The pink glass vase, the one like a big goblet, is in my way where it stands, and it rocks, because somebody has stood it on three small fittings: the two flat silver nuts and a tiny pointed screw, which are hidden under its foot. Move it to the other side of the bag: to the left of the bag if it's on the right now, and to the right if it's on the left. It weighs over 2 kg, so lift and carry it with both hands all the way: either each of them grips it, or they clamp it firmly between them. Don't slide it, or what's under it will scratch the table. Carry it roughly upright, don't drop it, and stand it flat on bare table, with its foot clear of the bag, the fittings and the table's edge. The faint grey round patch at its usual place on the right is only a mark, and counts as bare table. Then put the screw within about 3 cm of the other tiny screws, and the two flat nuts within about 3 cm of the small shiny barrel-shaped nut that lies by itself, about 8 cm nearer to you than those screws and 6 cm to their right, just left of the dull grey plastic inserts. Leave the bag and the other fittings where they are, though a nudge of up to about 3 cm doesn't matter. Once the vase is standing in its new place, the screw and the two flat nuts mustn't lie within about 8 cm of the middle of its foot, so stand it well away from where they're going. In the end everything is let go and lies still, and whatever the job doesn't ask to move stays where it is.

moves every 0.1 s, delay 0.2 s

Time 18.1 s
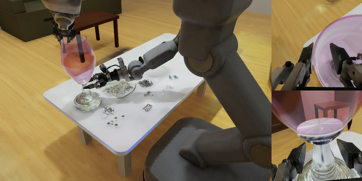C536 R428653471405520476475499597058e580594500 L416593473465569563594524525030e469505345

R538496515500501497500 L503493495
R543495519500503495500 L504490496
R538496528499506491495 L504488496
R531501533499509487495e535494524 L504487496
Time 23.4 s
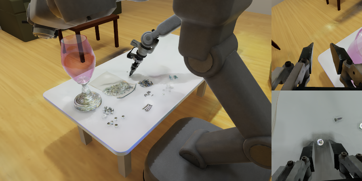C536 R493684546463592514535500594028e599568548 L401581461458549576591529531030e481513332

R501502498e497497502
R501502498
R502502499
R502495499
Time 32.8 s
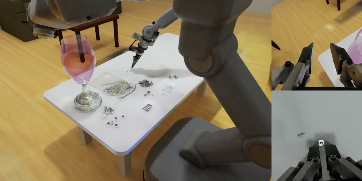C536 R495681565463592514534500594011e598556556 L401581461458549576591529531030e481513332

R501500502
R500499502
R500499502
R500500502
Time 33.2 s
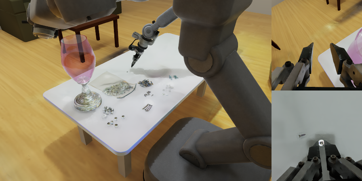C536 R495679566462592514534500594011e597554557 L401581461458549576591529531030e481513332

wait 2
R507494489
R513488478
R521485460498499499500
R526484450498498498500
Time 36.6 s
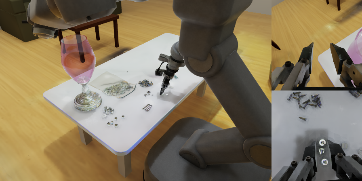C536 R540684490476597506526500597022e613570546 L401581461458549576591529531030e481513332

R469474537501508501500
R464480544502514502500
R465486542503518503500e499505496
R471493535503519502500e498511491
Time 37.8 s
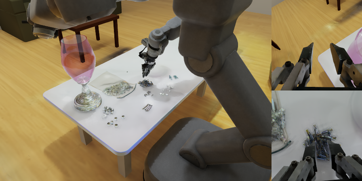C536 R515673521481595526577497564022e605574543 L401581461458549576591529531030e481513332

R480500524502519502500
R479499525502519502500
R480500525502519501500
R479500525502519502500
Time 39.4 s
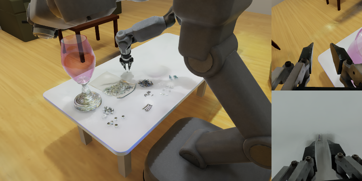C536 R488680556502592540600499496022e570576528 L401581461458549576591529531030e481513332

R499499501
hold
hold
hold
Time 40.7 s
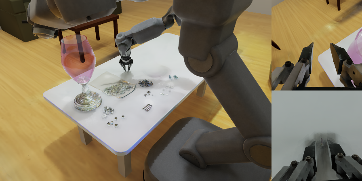C536 R487684558502592540600500496022e568577526 L401581461458549576591529531030e481513332

R500504501501498500488
R502502501
R502502500
R502502500
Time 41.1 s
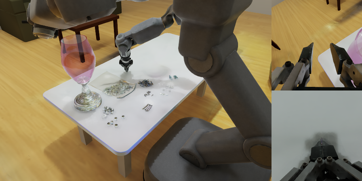C536 R487685558501592540600500496005e567575527 L401581461458549576591529531030e481513332

R502496500
R502489500500500499506
R501484500
R498482500
R498489500
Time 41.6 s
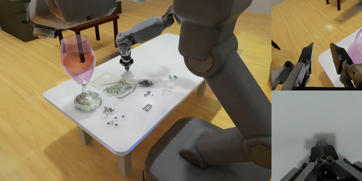C536 R488683558502592540600499496005e568575528 L401581461458549576591529531030e481513332

R498495500
hold
hold
hold
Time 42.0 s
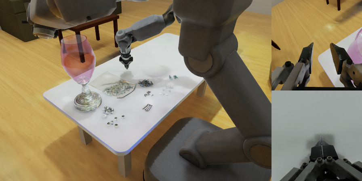C536 R487680558502592540600499497005e569574530 L401581461458549576591529531030e481513332

R504490492
R509481483500499500500
R512476469499491500500
R516476460498484500500
R516482462498481499500
R515488467498480499500e521491519
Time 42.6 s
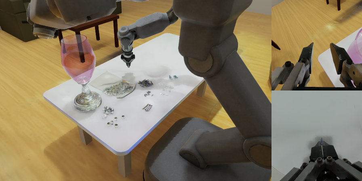C536 R491672550500592540600499503005e575574535 L401581461458549576591529531030e481513332

R513493472498479499500e516488519
R511495477499479498500
R510497479499480498500
R509498479499480499500
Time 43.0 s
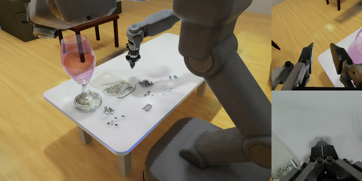C536 R496667538491593535595498531005e584571542 L401581461458549576591529531030e481513332

R510499481499480499500
R510500481498480498500
R510501481498480498500
R509501482499481499500
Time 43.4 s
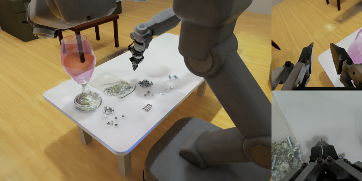C536 R500667530483594530583497556005e589568546 L401581461458549576591529531030e481513332

R510501482499481499500
R510501481498480498500e506488510
R510501482498480498500
R509501483499480499500
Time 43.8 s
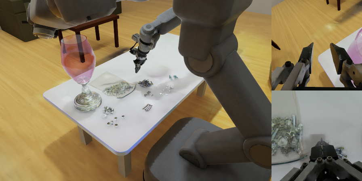C536 R503667522478595522564497577005e593565549 L401581461458549576591529531030e481513332

R511502481499481499500
R512503479499481498500
R512505478498480498500
R512507477498480498500
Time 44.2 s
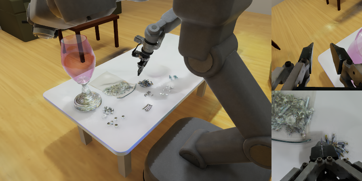C536 R506667515475596514543498590005e595561552 L401581461458549576591529531030e481513332

R517515472499482498500
R519522465499484498500
R520531463499490498500
R518535466499497499500e487516487
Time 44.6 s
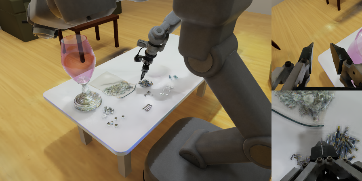C536 R511671504474596505515499599005e594560553 L401581461458549576591529531030e481513332

R513530478e488511490
R508523489
R502512499501499500514
R502505498500499499511
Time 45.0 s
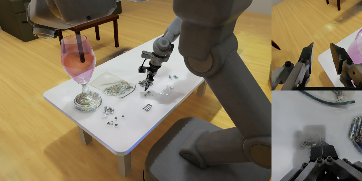C536 R516683494475597502510500600005e591564550 L401581461458549576591529531030e481513332

R501501497500499500508
hold
hold
R501501498
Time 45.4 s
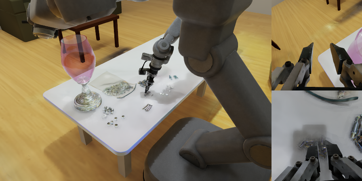C536 R516685494475597502509500600015e590565549 L401581461458549576591529531030e481513332

hold
hold
hold
hold
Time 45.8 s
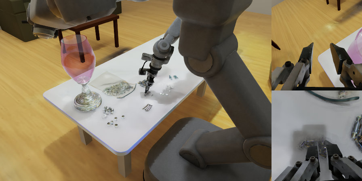C536 R516685493475597502509500600015e591565549 L401581461458549576591529531030e481513332

hold
R500489500
R500478501
R506468513
R512464525
R519465534
R520466536
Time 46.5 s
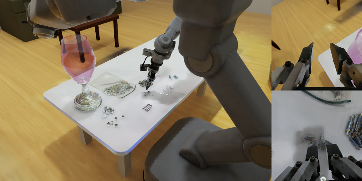C536 R518678494475597502508500600015e592562551 L401581461458549576591529531030e481513332

R521468536e532462521
R521469536e532460518
R519474530
R515479525
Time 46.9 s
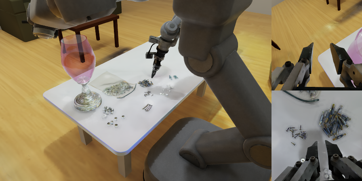C536 R526665506475597502508500600015e605549560 L401581461458549576591529531030e481513332

R508489513
R502496506
hold
hold
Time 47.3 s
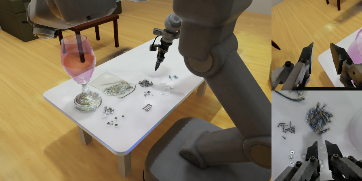C536 R532657516475597502508500600015e615539563 L401581461458549576591529531030e481513332

hold
hold
hold
hold
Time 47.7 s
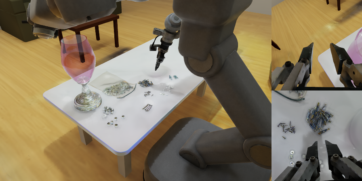C536 R532657516474597502508500600015e615539563 L401581461458549576591529531030e481513332

hold
hold
hold
hold
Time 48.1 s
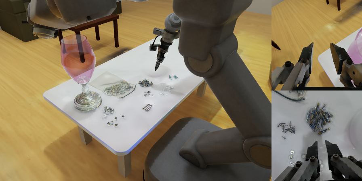C536 R532657516475597502508500600015e615539563 L401581461458549576591529531030e481513332

hold
hold
hold
hold
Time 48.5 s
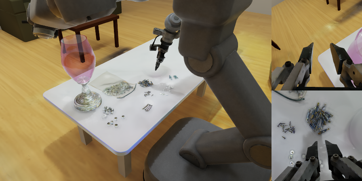C536 R532657516475597502508500600015e615539563 L401581461458549576591529531030e481513332

done
